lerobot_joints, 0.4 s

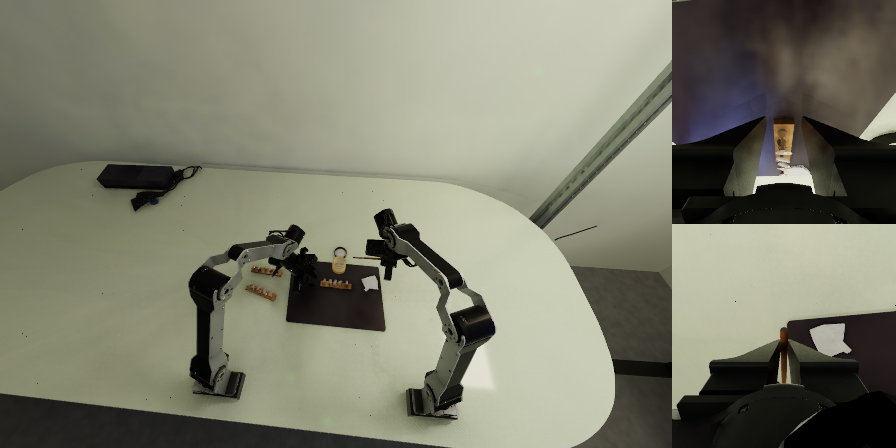R joints 22 104 79 -48 10 -63, 385 -173 133, 33 -6 -94, -94 10 -34, 6. L joints -21 118 70 -31 28 66, 337 72 29, 0 -50 -86, 100 -1 0, 31. Camera -104 -19 905, 63 3 -78, 8 -100 3
{"right_j1.pos": 21.8, "right_j2.pos": 104.0, "right_j3.pos": 79.3, "right_j4.pos": -47.6, "right_j5.pos": 10.2, "right_j6.pos": -63.2, "right_grip.pos": 7, "left_j1.pos": -20.9, "left_j2.pos": 117.7, "left_j3.pos": 69.9, "left_j4.pos": -30.7, "left_j5.pos": 27.8, "left_j6.pos": 66.3, "left_grip.pos": 35}

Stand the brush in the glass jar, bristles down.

{"right_j1.pos": 27.7, "right_j2.pos": 115.6, "right_j3.pos": 102.2, "right_j4.pos": -61.2, "right_j5.pos": 19.7, "right_j6.pos": -81.8, "right_grip.pos": 0, "left_j1.pos": -20.9, "left_j2.pos": 117.7, "left_j3.pos": 69.9, "left_j4.pos": -30.7, "left_j5.pos": 27.8, "left_j6.pos": 66.3, "left_grip.pos": 36}
